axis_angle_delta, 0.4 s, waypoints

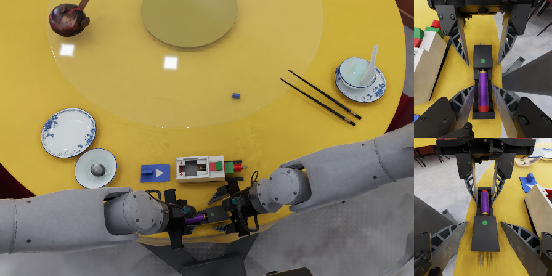R 217 -22 23, 0 70 -71, 100 -1 0, 63. L 217 39 18, 0 -49 -87, -100 0 0, 33. Camera 104 19 856, 37 -7 -93, -19 -98 0

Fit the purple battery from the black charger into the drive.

right position: 0.0 0.0 0.0; rotation: -0.14 0.47 0.87 0.3; gripper: 2.8
left position: 0.0 -0.1 0.1; rotation: -0.91 -0.34 -0.25 0.1; gripper: 0.5
